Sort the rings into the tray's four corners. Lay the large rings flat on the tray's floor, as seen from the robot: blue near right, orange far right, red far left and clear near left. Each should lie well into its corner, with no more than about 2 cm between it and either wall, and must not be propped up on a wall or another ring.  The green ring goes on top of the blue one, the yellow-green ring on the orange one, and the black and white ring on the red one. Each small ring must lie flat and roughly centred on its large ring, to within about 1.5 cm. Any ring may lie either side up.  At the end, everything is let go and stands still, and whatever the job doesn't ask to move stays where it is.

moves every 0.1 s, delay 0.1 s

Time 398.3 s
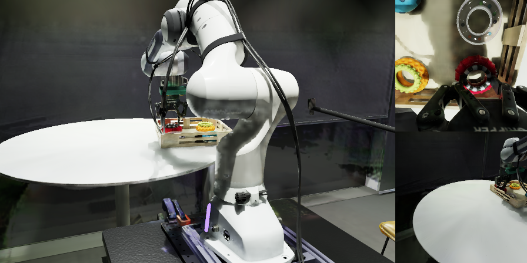C514 R473584614499600502402500479060e503486500

R501502501498503499490
R501502501
R501502501
R501502500
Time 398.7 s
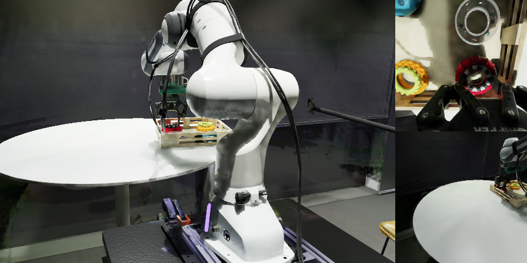C514 R473584614500600500402500482060e503488501

R501502500
R501502500
R501502500
R501502500
R502495499500499499514
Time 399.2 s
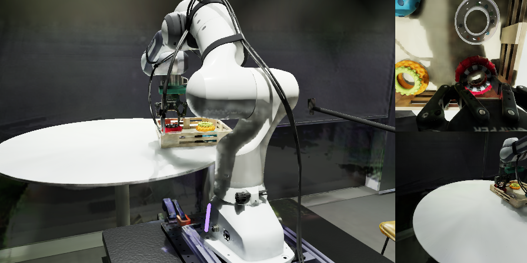C514 R473584615500600499402500482060e503488501

R502489499500499499510
R506476490500499500510
R510463483
R521465461
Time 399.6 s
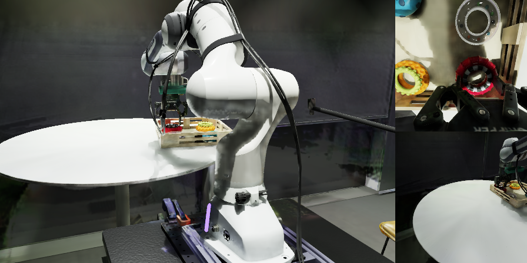C514 R473584615500600499402500482070e503488501

R530471440
R535483428500499500470
R536493424501499500470
R530496433502498500473
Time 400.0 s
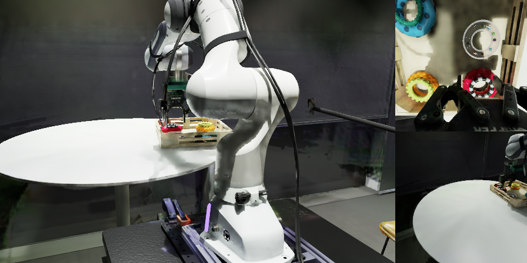C514 R479579607501600498401500483067e506478495

R524494444502498501483
R516491461502497501493
R511488474502497501500
R507487483503497501500
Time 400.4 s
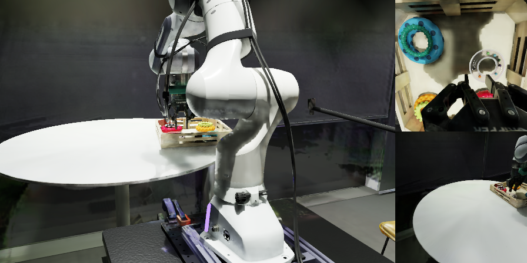C514 R485582592501600497401500484040e510467487

R506487488503497501500
R505488490503497501500
R505488491503497501500
R504489490502498500500
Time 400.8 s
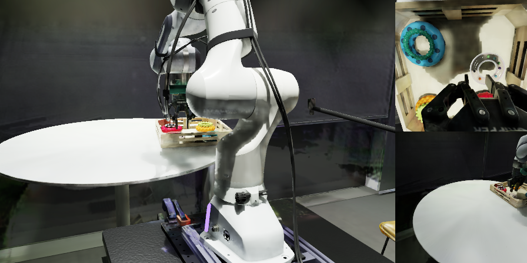C514 R486581591500600498401500483040e510465485

R503493490
R501497491
R501502495
R501504498
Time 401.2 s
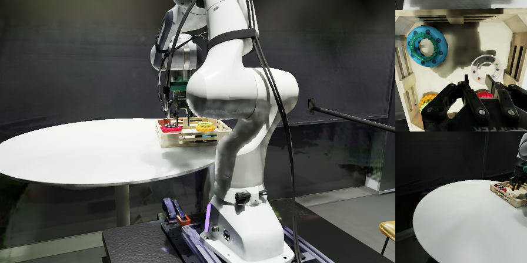C514 R487577589500600500402500482040e511462482

R501504501
R500502503
R499501504
R499501504
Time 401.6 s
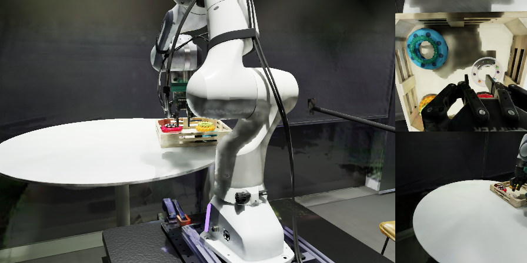C514 R487578588500600500402500482040e511462481

R499501504
R499501504
R499501504
R499501504
R499501503
R499501503
R500501502
hold
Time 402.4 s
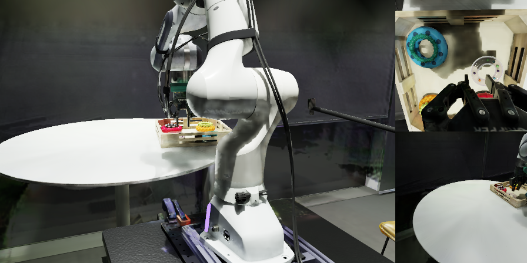C514 R487578589500600500402500482040e511462482

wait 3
R500499498
R501499498
R501499498
R501499498
R501504498
R501508498
R501519498
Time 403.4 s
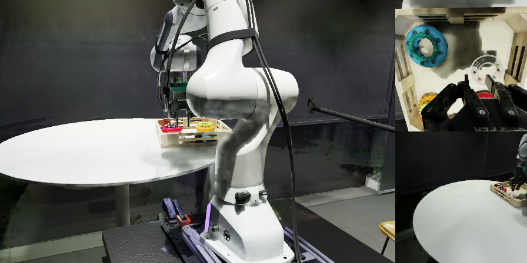C514 R487578589500600500402500482040e511462482

R500529498
R500530499
R499527501
R499517502
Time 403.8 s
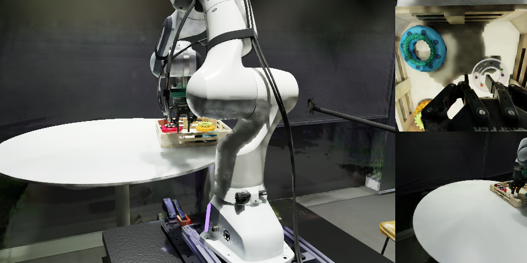C514 R487584588501600498402501482040e510464484

R499509502
R498503502502500502500
R498501502502500502500
R498501502502500502500
